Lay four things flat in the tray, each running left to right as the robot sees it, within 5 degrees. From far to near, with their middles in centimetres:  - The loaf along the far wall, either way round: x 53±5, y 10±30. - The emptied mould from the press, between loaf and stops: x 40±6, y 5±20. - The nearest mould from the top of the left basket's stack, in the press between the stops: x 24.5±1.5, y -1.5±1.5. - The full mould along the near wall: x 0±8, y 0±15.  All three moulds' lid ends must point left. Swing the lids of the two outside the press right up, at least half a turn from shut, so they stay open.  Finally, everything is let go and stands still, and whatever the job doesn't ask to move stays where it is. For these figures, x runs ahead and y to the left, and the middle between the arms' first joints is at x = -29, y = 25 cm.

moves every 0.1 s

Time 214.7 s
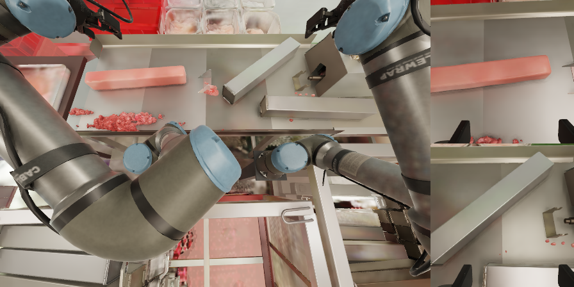C572 R591583377501588547600498500087 L411583375501588547600500499087

R500504506500496500500 L506503499
R501508512500492500500 L511507499
R502520530499481500485 L527516497501498500500
R503529542498473500485 L539523497502497500500
R505540558498463499471 L555531494503497500492
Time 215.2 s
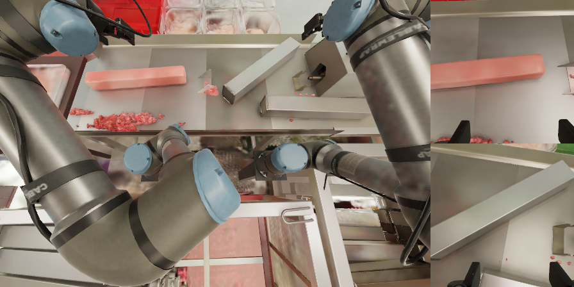C572 R591590389489589545597499526072 L422589374499588548600500502087

R505543563498459499485 L562535494503497500492
R506546568499456499471 L567538493503496500488
R505546568498456499484 L567539493504496500495
R506546568499456499470 L566539493504496500491
R506545567498457499484 L566539493503496500495
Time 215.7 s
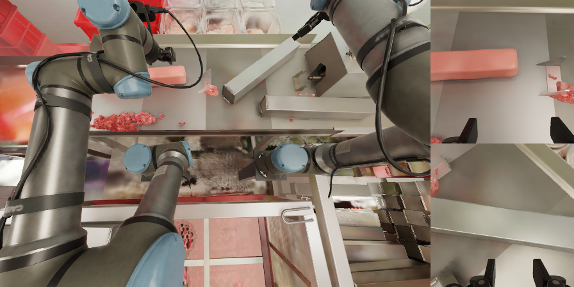C572 R593611419466590526558499581035 L451606371496585553600500508073

R506546566499457499472 L567539494503496500491
R506546567499456498486 L567539493503496501500
R506547567499456498479 L567540493503496501492
R507547567499456498491 L567539493503496501500
R507547566499456498488 L567540493503497500494
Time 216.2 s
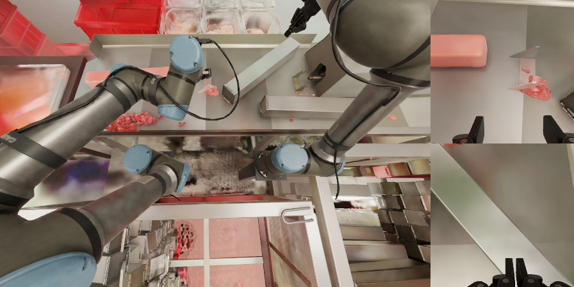C572 R596629446459591501500499600006 L478622368492582556599500513063

R507547567500456498500 L567540493503497500500
R506546565500458498495 L566540493503496500500
R507545563501459498500 L567538494503496501500
R505534547500469499500 L567538493503496501500
R504524532500478499500 L567538493503496501500
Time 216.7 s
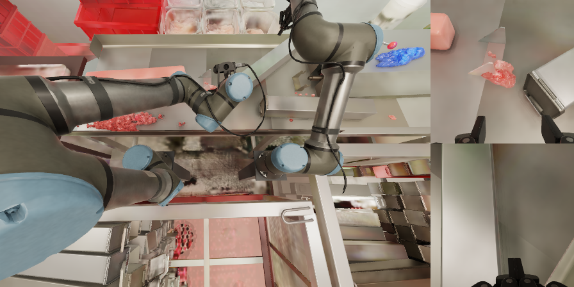C572 R599649476470593477438500578001 L512642365488579560598500520060

R501512513500491499499 L564537493503496500500
R500506506500496499499 L562535494503497500500
R499502500 L546526496503498500500
L532518497
L513507499
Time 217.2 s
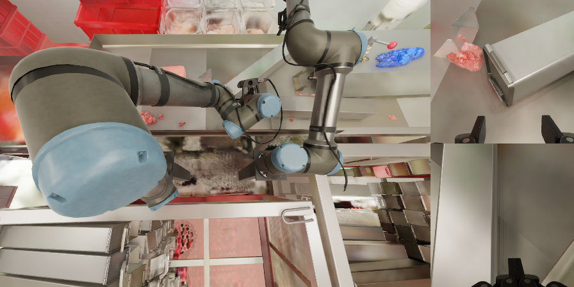C572 R599651478472593475433500575001 L533654363485577562597500523060

L507503499
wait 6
L499504503
L498508505
L496520512
L494529515
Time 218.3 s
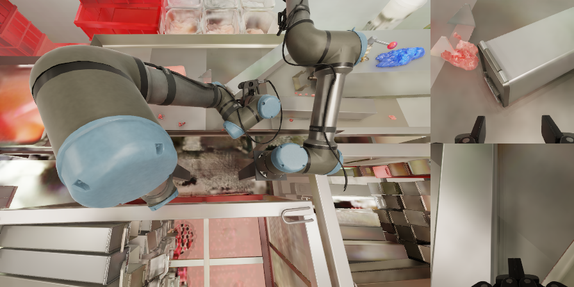C572 R599652478472593475433500575001 L534659365485576563597500523060

L492540521
L491544523
L490542523
L489537519
L489527513
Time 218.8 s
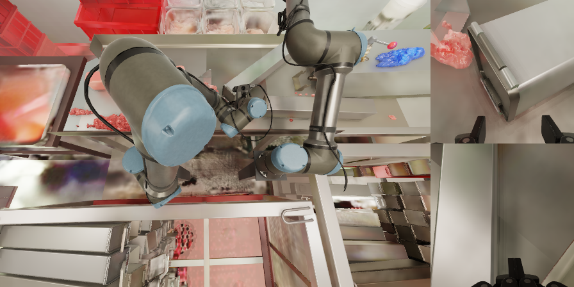C572 R599652478472593475433500575001 L530676375485576563597500523060

L489522509
L489512505
L489507503
L489502500
L490500500
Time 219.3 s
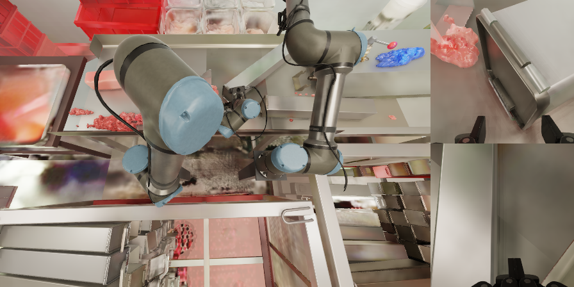C572 R599652478472593475433500575001 L525681376485577563597500523060

L490499499
L490499500
L489500499
L488500499500499500500
L488500497500495500500
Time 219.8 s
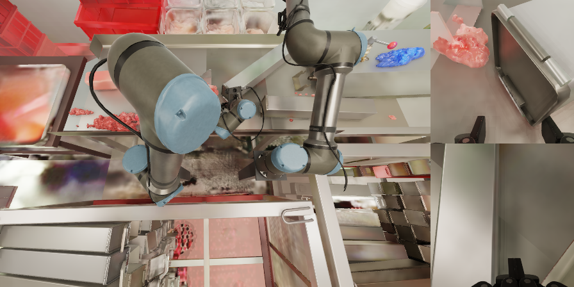C572 R599652478472593475433500575001 L521681376485577562597500523060

L489499495500492500500
L491499492501481501500
L495499489502472501500
L493496491506466503500
L488495493508466504500
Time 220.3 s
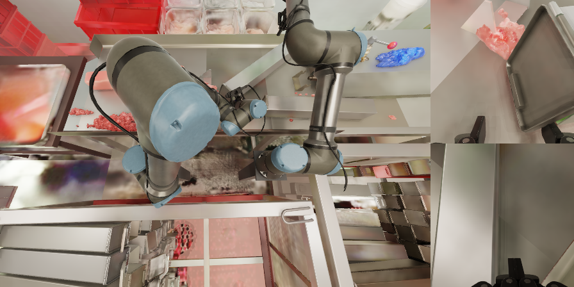C572 R599652478472593475433500575001 L517680372461574555582501557060

L483489494509479506500
L480484492509490507500
L481476490508501508500
L484471490508502507500
L490466493505502504500
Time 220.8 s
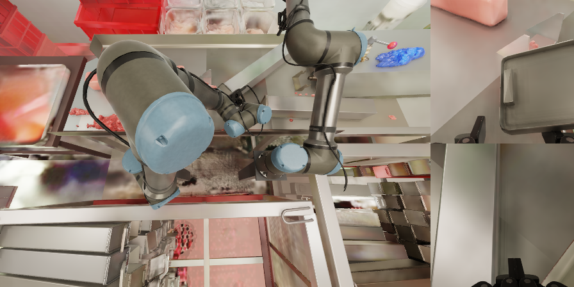C572 R599652478472593475433500575001 L510672369447562558574500567060

L493464496504500503500
L500461501
L505461505
L513464511499500498500
L516467514497500497500
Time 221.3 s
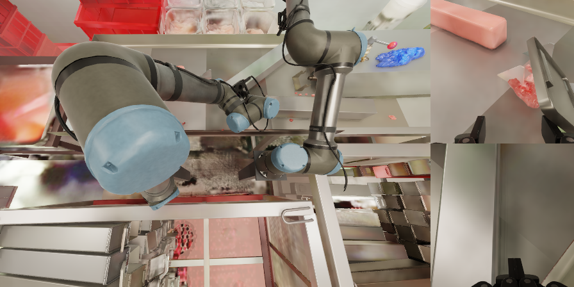C572 R599652478472593475433500575001 L511655370446560560575500567060

L520474517496500496500
L520480518495500496500
L517481519488499493493
L512479519480498490493
L507472519471496486486
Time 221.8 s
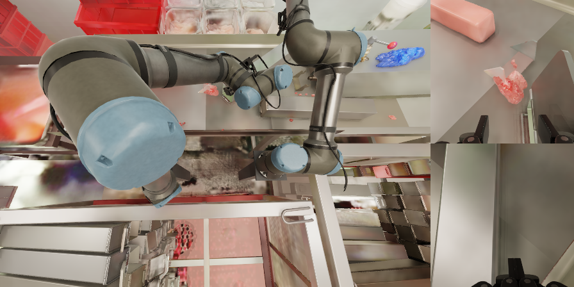C572 R599652478472593475433500575001 L518646377452572550574503567053

L505469520466496484492
L507472523465496484487
L511479526467496485494
L516489528471496487491
L517494530472496488500
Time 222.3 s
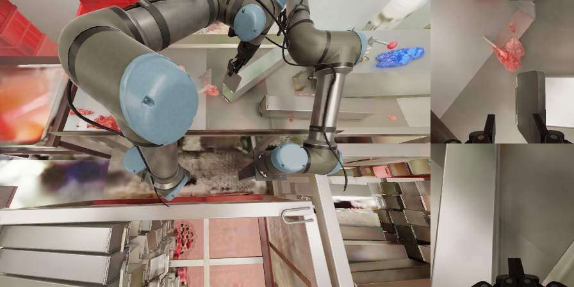C572 R599652478472593475433500575001 L524635389472596498573522565038

L514498523480498491495
L509498517486498494500
L503500507494499498500
L501500504
hold
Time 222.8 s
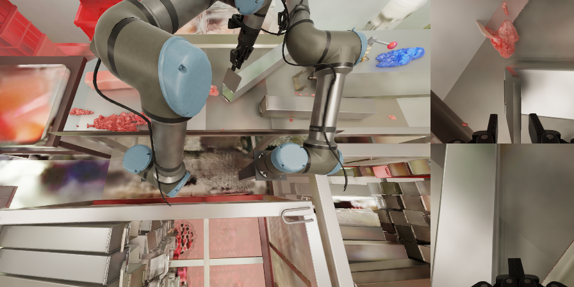C572 R599652478472593475433500575001 L527635394479596482573528563035

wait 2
R501503500 L499506499
R501506500 L498512497
R501513501 L497518496
R502517502 L496519496
R502523502501501500499 L496518496
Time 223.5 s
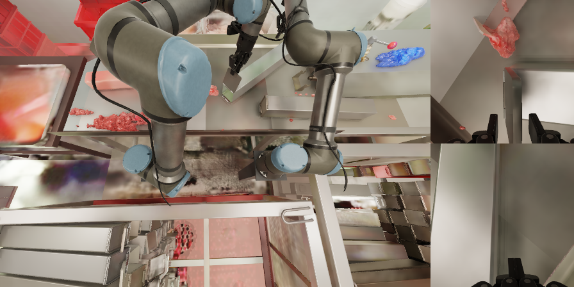C572 R599657478472593475433501575001 L526641393479596482573528563035

R503527502501502500499 L495518496
R503527500 L496513498
R503520500 L497509499
R503517498 L498503500
R504514498 L498501500
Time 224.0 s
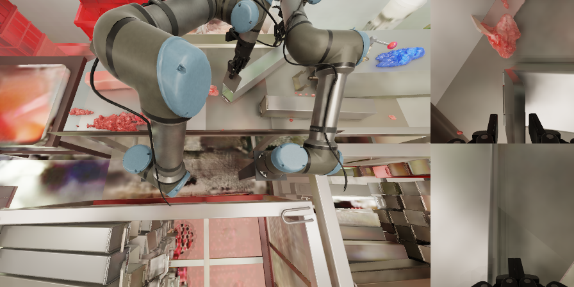C572 R600669478472593475435500576001 L525646392479596482573528563035

R503508498
R502504499
L499499500501500500465
R501498500 L499499500500500500465
R501498500 L500500500500500500465
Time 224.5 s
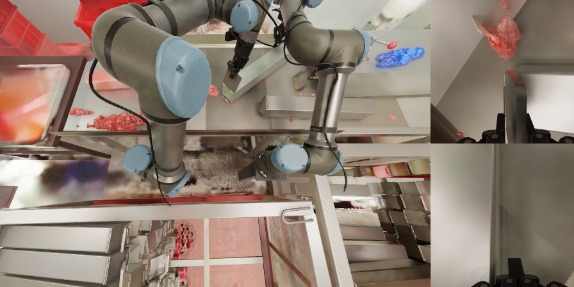C572 R601671478472593475435500576001 L525645392479596482573528563015

R501497500 L501500500500500500480
R501497501 L500501500500500500490
R501497501 L500501500500500499490
R501497501 L500501500500500500490
R501497500
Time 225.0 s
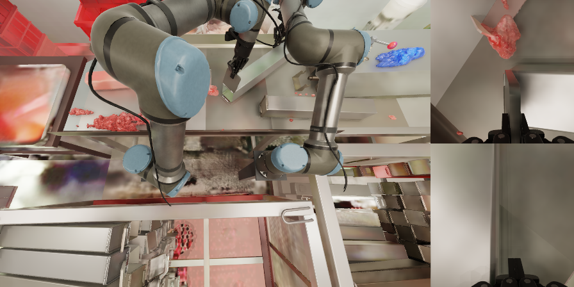C572 R601671478472593475435500576001 L525645392479596482573527563010

R501497500
R501498500
R501498501
R501498501
R501498500
hold
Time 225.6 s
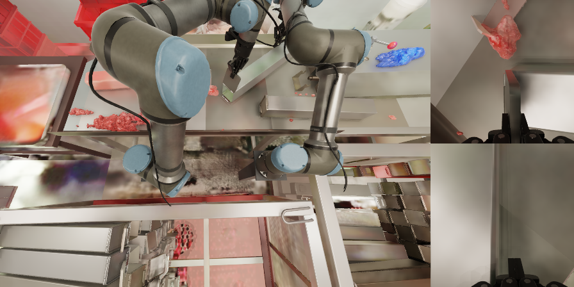C572 R601671478472593476435500576001 L525645392479596482573528563010

hold
R500498501
R500498501
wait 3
R501499499 L500497500
R502498497500501501499 L500494500
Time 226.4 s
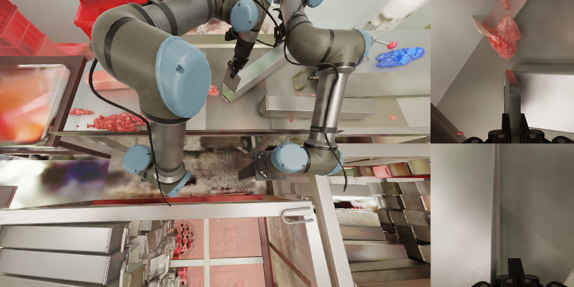C572 R601670478472593476435500576001 L525645392479596482573528563010

R505496493500502501499 L501483500500501500490
R507494491 L501475500500502499490
R508493489500503500499 L502465500501503499490
R508492488500503499499 L501461500501504499490
R508492488499505500499 L500460504501504500490
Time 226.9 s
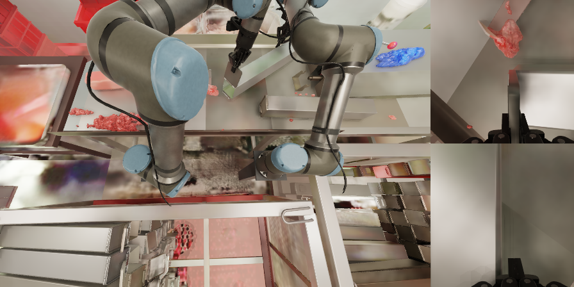C572 R604668474470593477437500578001 L525635392478596482575528560010

R507492489500505500499 L497463506500505500490
R508494494500508500499 L491472517500507500490
R507496497500509500499 L484481526500510499490
R507498502500512500499 L477490540501512499490
R506499502500513500499 L474494545501514499490
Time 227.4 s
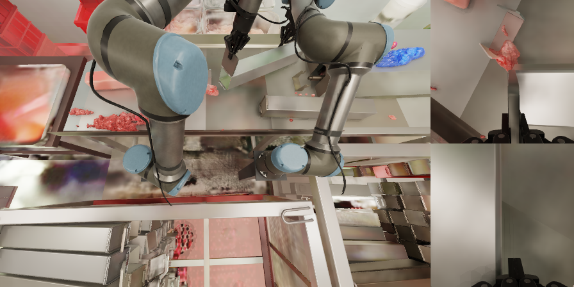C572 R607666472468593481449500586001 L519624402476596486583528549010

R504499502500515500499 L471497550500514500490
R502499501500515500499 L471497551500515500490
R499500499500515500499 L470498550500514500490
R497499499500514500499 L470498550501515500490
R494499498500514500499 L470498550501514500490
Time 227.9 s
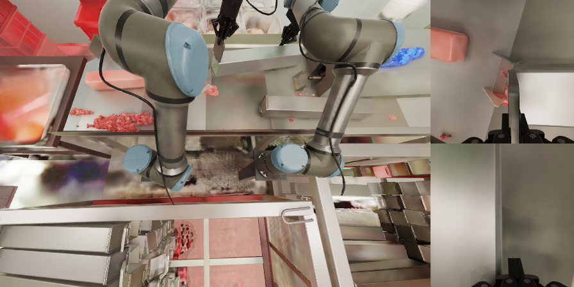C572 R607666472464593489470500595001 L505624424474596491592528528010

R492499498500514500499 L470497551501514500490
R489500497500514500499 L470498550500514500490
R486500497500514500499 L470498549500514500490
R488501495500512500499 L475505541500512500490
R490502493500510500499 L479510533501510500490
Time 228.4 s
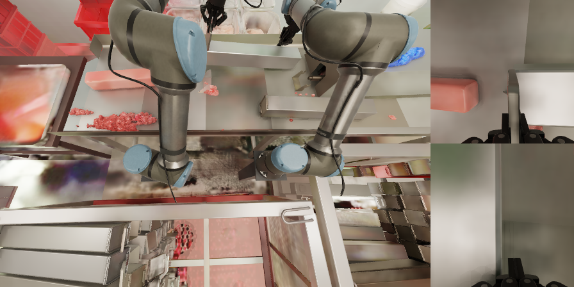C572 R602666470463593496491500600001 L493625445472596497596528509010

R496504492500507500499 L488521520501507500490
R500506491500505500499 L492527512501505500490
R503507493 L497535503
R504508495 L499536501
R503507498 L500532501
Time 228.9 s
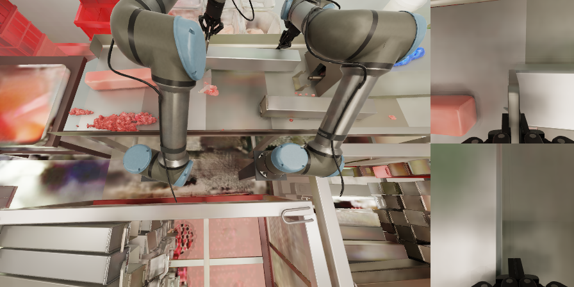C572 R603668467463593499496500600001 L490639449472596499596528503010

R503507499 L500527501
R501506499 L500517501
R501505499 L500510500
R500503499 L500502501
R500503499
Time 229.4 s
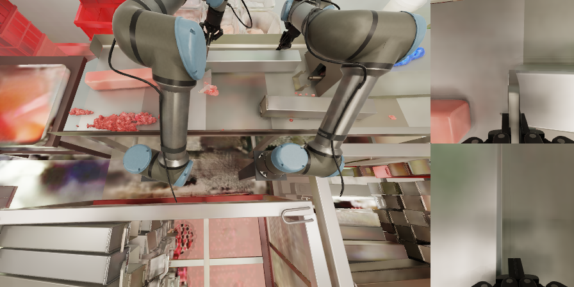C572 R603670467463593499496500600001 L490645449472596499596528503010

R500503499
R500502499
hold
hold
hold
L500500500500500500525
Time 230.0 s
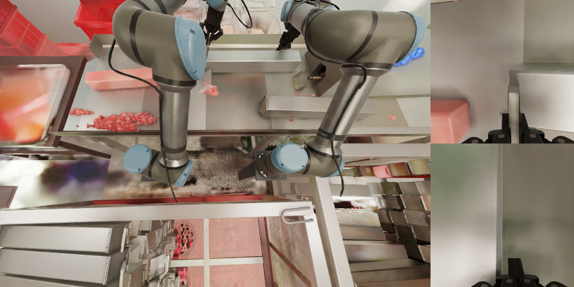C572 R603670467463593499496500600001 L490645449472596499596528503010

L500500500500500500525
L500500500500500500525
L500500500500500500516
hold
hold
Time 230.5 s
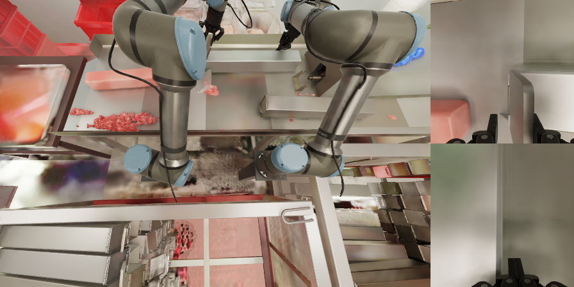C572 R603670467463593498496500600001 L490645449472596499596528503035

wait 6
R501497501 L501496500
R503493502 L502492500
R507484505 L505481500
R509477507 L508473500
R505468506 L495472497500496499500
R499464504 L481478494500493498500
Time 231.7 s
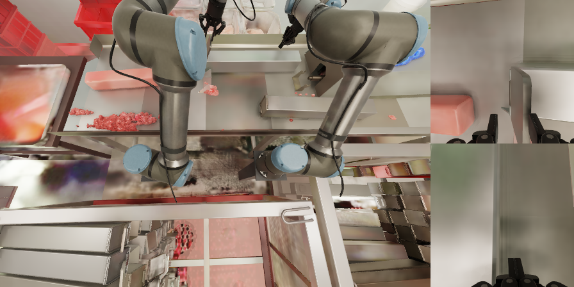C572 R605662469463593498496501600001 L490636448473596498596527506035

R481457499500500500514 L454492489501486497509
R466454495501500500508 L439501486501482497509
R449452488501500501517 L425508484502478497515
R443452485501500501505 L424508484501478496507
R437454484500499501518 L423510483502478496513
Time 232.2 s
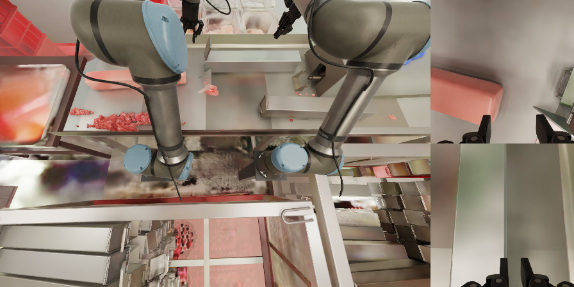C572 R587643464462592498496501600018 L461638442479597493591522534050

R436457483500499500511 L423510483502478496507
R434465482501499500518 L423510483502478497513
R432469482501499500510 L423509484502478497507
R430477482501499500518 L423509484502478497512
R429481481500499501510 L423510483503478497507
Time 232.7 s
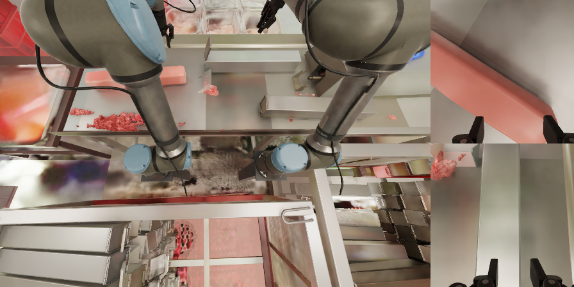C572 R557629456462592497494501600041 L426643434487599490575517564066

R427489480501500501518 L422510483503478497512
R425492480501499501510 L423510483503478497507
R423496480501499500518 L422509484503478498511
R424496480501499500510 L423510484503478498506
R424498480501500500518 L423510484503478498508
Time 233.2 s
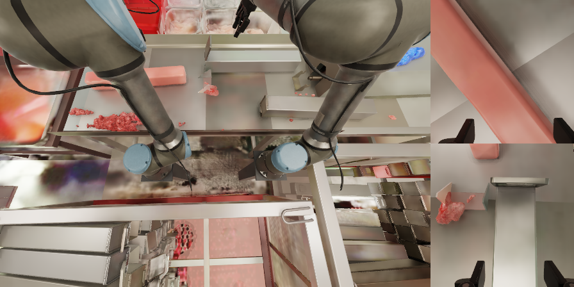C572 R523628446461592497493501600064 L391648426494599491549511586080

R425497479501500501509 L423510484504477498500
R426501480500499501516 L422511483504477499505
R427504480500499501508 L422512483504478499500
R428513481500499500512 L423512483503478499500
R429518481501499500505 L423512484503478499500
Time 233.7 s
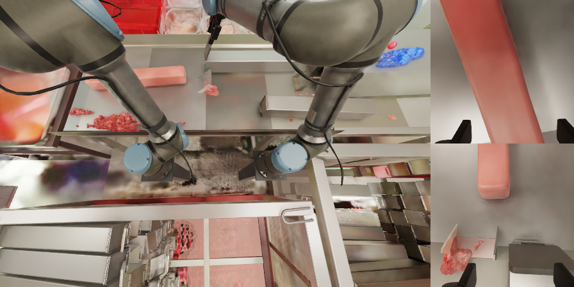C572 R490630437461592496492501600082 L356653418499600496516505599085

R433527482501499500507 L425510485504478499500
R434531482 L427510486504480499500
R437539483 L445507490503485500500
R437542483500499501500 L461505493502490500500
R441544484 L484502497501495500500
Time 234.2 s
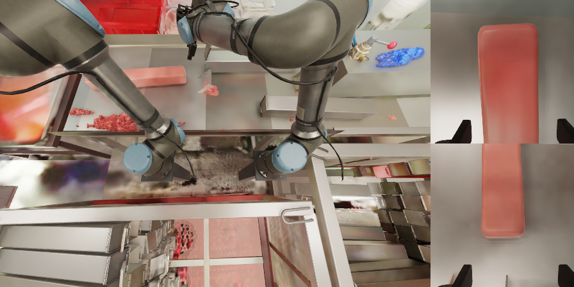C572 R462647429460592496491500600087 L330656413500600500492500600085

R443542484 L492501499
R458531489
R470520493
R486507498
R493502499
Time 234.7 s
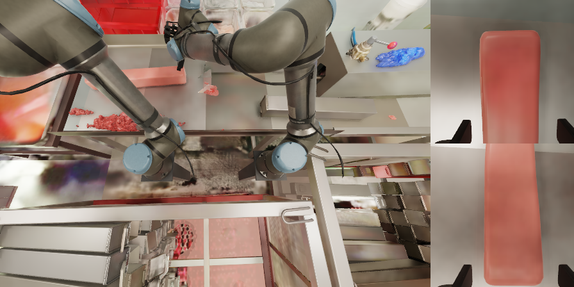C572 R447658424460592496490501600087 L329656413500600500490500600085

R499498501
R499498501
R499498501
R499498501
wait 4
R498503500 L500503500
R497506500500499500500 L500507499
R493515500500498500500 L499516499
R491523499500497500500 L499524498
R489526499 L499527499
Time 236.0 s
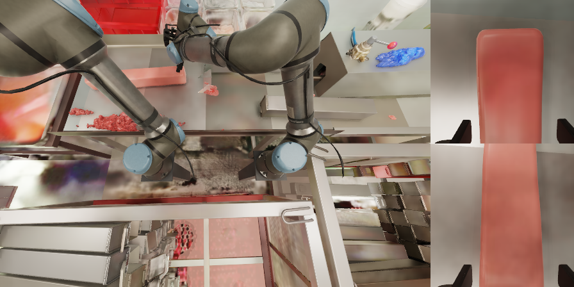C572 R444663425460591496488500599087 L329662413500600500490500600085

R491524499 L499525498
R492522498 L499522498
R492520498 L499520498
R493519498 L499519499
R493520498 L499518499
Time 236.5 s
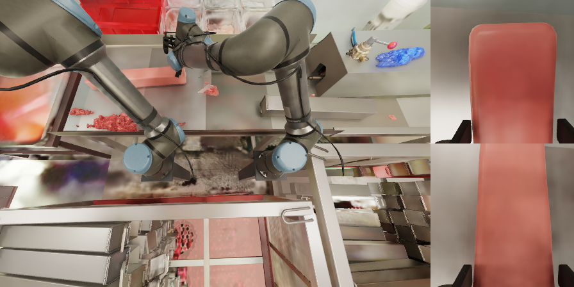C572 R440671424460591495488500599087 L329671413500600500490500600085

R493518499 L500518499
R493518499 L500517499
R496513499 L500514499
R497510499 L500509500
R499504499499499500465 L500503500500500500467
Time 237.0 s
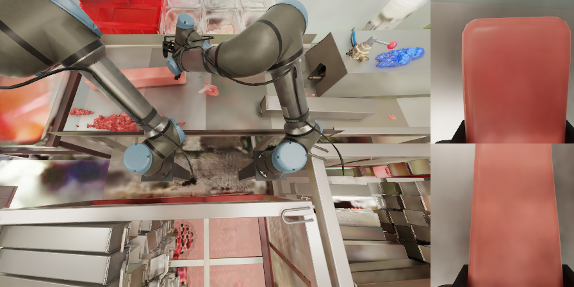C572 R438676424460591495488500599087 L329677413500600500490500600085

R501502499499499500465 L500500500500500500467
R501500499500499500466 L500498500500500500467
R503501499500500500473 L500499500500500500470
R502501499500500499476 L500499499500500500471
R502501499500500499476 L500500499500500500472
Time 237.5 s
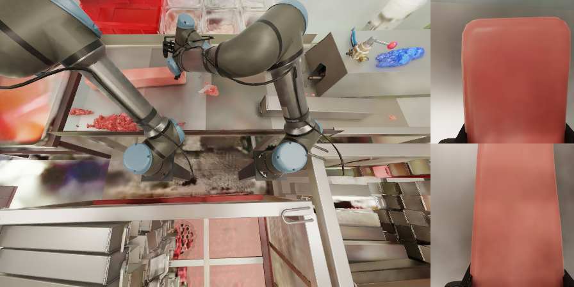C572 R438676424459591495487500599076 L329677413500600500490500600080

R502501499500500499477 L500500499500500500473
R502501499 L500500499500500500473
R502501499 L500500499
R502501499
R502501499
R502501499
R502501499
R502501499
R502501500
R502501500
R502501499
R502499499 L500497500
R502496499 L500495500
R502489500 L501487500
R501482501 L500481501
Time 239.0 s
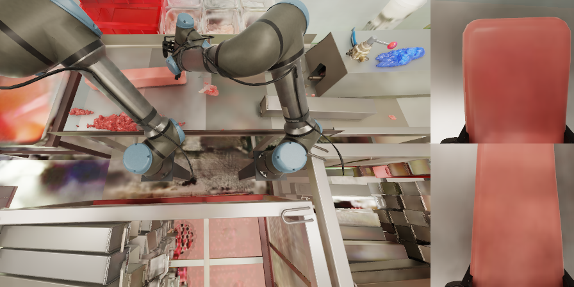C572 R439675423460592495487500599076 L329676412501600499490501600077

R501479512 L500478513
R502480521500501501490 L500479525
R505487537 L502486545501502501490
R506494545500502501490 L504493554
R507498554500503501490 L505496564501503501490
